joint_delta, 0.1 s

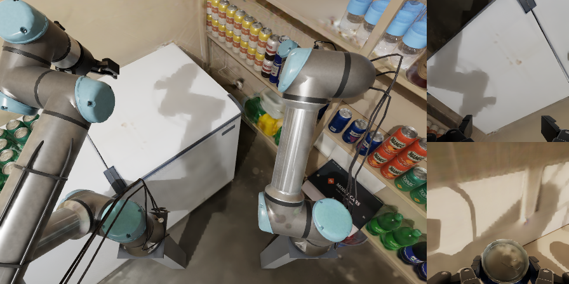R joints 79 -47 90 -155 -136 -119, 715 -495 119, 12 -75 -65, -99 -16 0, 60. L joints 73 -127 112 -103 -81 -15, 372 371 470, 50 2 -87, -1 100 1, 87. Camera -179 22 977, 52 2 -85, 0 -100 -2

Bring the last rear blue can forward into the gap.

R503496508499499503459 L500500500500500500501
